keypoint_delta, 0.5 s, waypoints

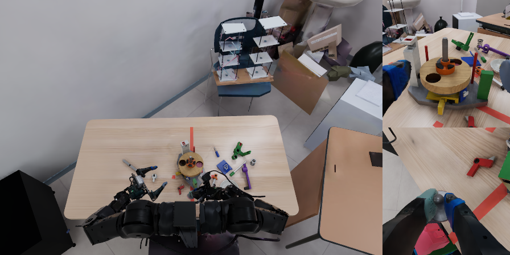R -22 1097 302, -80 56 19, 54 56 63, 8. L -164 1021 362, 83 -6 55, 56 0 -83, 83. Camera 1224, -2 86 52, 100 2 0

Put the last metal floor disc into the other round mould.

R508477509498490513490488491 L500500500502500496497500504
